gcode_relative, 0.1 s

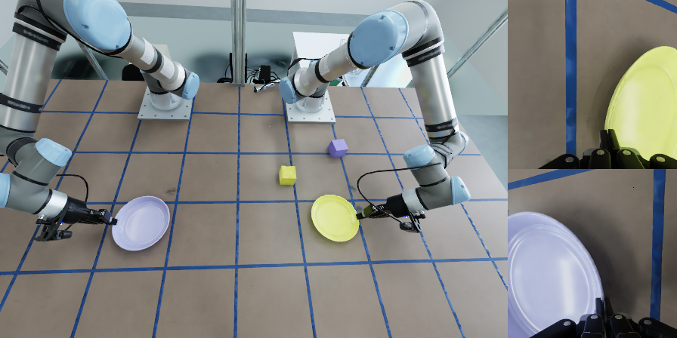R 638 -438 42, -1 45 -89, 0 -89 -45, 5. L 622 472 39, 0 -59 -81, 1 -81 59, 4. Camera 865 12 815, -50 6 -86, 2 100 6

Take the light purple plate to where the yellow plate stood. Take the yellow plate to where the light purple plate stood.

T1 G91 G1 X0.0 Y0.0 Z0.0 A0.0 B0.0 C0.0 S23.9
T2 G91 G1 X0.1 Y0.0 Z0.4 A0.0 B0.0 C0.0 S18.9
